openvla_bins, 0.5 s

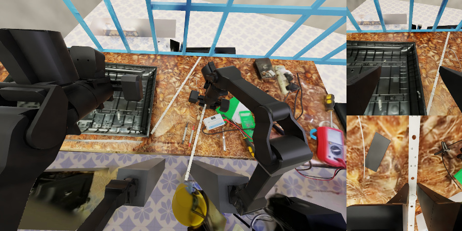R 168 -43 588, 0 36 93, 95 29 -11, 9. L -168 -109 333, 5 -53 84, 100 7 -2, 86. Camera 561, -1 -32 -95

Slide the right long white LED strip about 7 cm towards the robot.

127 131 128 127 129 126 14 128 128 128 128 128 128 255
